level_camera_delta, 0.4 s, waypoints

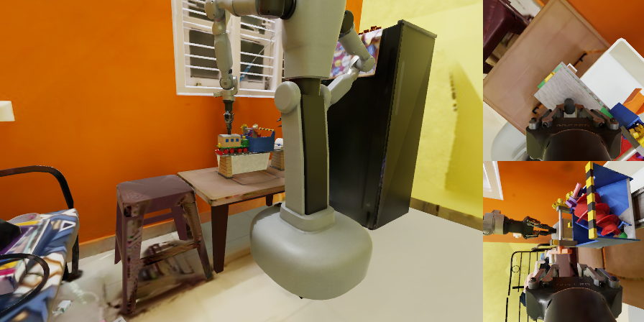R 232 115 1413, -90 36 -24, 32 93 18, 33. L -73 167 1392, 2 100 -3, 25 2 97, 20. Camera 450, 0 25 97, 100 -1 0

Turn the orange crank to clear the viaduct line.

R500499500500500500501 L546503528500500500480
